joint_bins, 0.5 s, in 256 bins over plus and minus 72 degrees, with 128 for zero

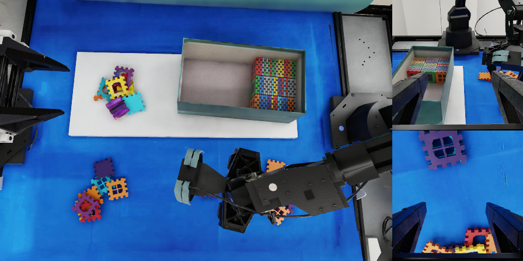R joints 21 14 15 -1 60 35, -142 -102 75, 2 2 -100, 97 -23 1, 58. L joints -1 -56 71 0 -16 -1, -2 188 297, -1 -100 2, -100 1 2, 61. Camera -130 10 655, 20 -5 -98, 1 -100 6

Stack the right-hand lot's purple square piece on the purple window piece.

153 96 169 116 119 202 243 128 128 128 128 128 128 252
